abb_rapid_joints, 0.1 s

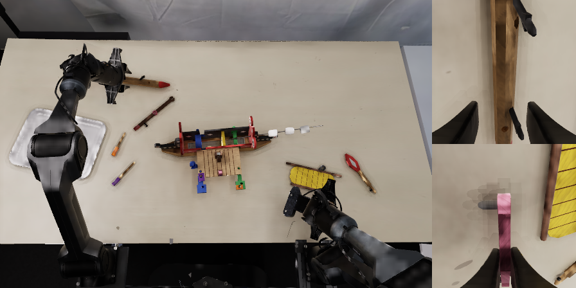R joints 28 75 -13 -38 41 -10, 142 -323 36, 19 -40 -90, 90 -29 32, 8. L joints 3 133 -106 -21 47 -64, 547 271 59, 40 -24 -88, 89 -14 44, 37. Camera 7 2 933, 34 -2 -94, 0 -100 2
T_ROB_R: MoveAbsJ [28.0,75.4,-13.1,-37.8,40.9,-10.4], vmax, fine, tool0;
T_ROB_R: g_MoveTo 7.7;
T_ROB_L: MoveAbsJ [3.0,133.0,-105.6,-20.5,46.7,-64.1], vmax, fine, tool0;
T_ROB_L: g_MoveTo 37.1;

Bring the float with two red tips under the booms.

T_ROB_R: MoveAbsJ [27.9,79.0,-12.8,-39.6,38.6,-7.6], vmax, fine, tool0;
T_ROB_R: g_MoveTo 0.0;
T_ROB_L: g_MoveTo 37.9;
